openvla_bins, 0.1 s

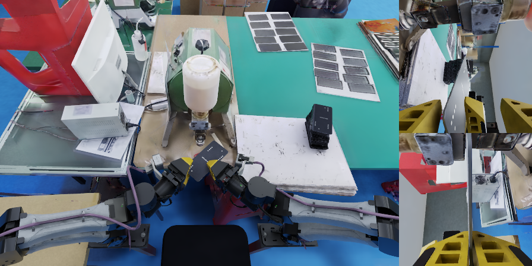R 36 103 690, -73 -54 42, 6 56 83, 2. L -34 104 673, 66 -60 45, 8 -55 -83, 56. Camera 868, 2 -55 -84

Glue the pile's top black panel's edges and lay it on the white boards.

128 128 128 128 128 128 0 128 128 128 128 128 128 151
